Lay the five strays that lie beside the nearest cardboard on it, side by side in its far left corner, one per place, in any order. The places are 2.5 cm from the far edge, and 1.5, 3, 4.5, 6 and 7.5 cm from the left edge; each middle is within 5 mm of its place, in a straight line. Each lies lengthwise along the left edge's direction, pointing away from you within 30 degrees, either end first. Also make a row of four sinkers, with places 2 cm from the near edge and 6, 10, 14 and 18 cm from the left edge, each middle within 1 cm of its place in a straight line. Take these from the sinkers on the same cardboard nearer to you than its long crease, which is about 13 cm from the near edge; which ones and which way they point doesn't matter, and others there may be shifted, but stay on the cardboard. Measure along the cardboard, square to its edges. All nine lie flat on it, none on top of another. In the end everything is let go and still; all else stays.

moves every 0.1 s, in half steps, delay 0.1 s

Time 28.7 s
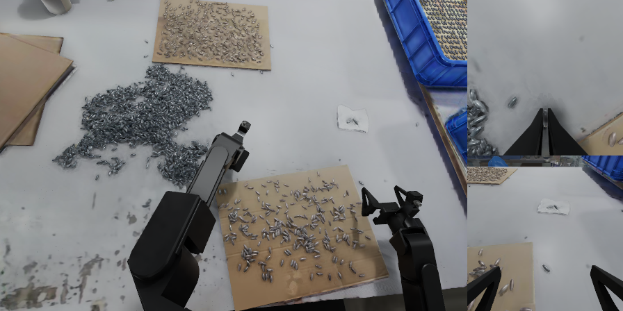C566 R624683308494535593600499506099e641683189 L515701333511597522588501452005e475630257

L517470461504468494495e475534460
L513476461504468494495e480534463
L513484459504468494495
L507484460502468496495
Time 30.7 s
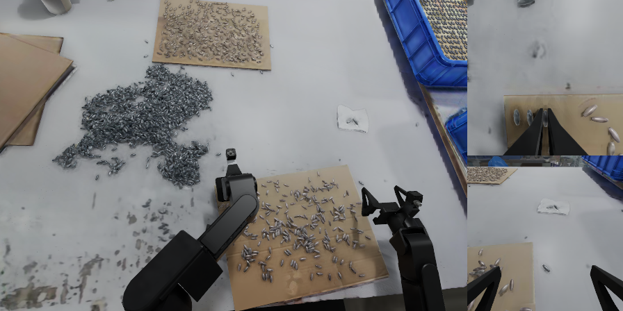C566 R624683308494535593600499506099e641683189 L516703312495596528599500516005e471645243

L492498499
L494498500
L494498500
L494498500
L494498502
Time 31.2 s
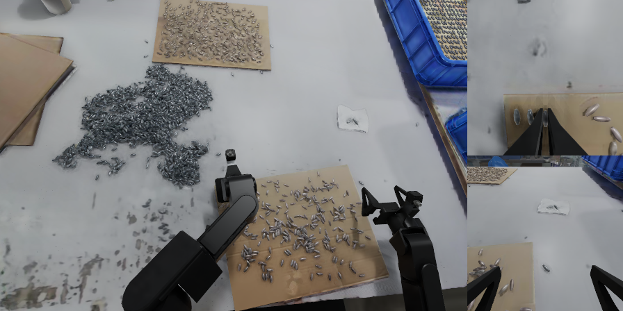C566 R624683308494535593600499506099e641683189 L515703312496596527599500516005e471645243

L498496502
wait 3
L502498504
L502498506502502500495
L500496506502502502514
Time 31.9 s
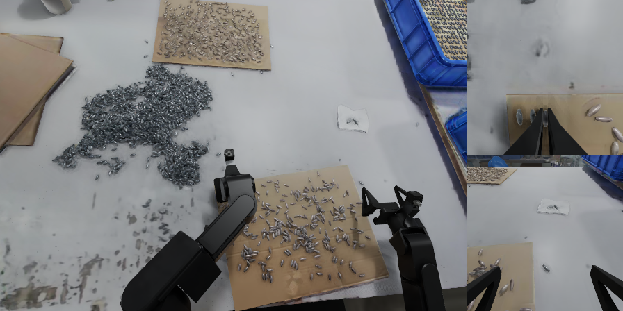C566 R624683308494535593600499506099e641683189 L515703312496596527599500516005e470645242

L500498504502500502507
hold
hold
hold
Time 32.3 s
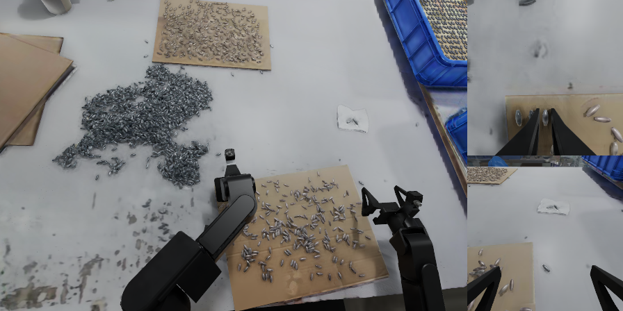C566 R624683308494535593600499506099e641683189 L515703312496596528599500516013e470644243

hold
L500492504
L499484508
L501474514
L501466518
L493468538498492498523
L486474553492484497523
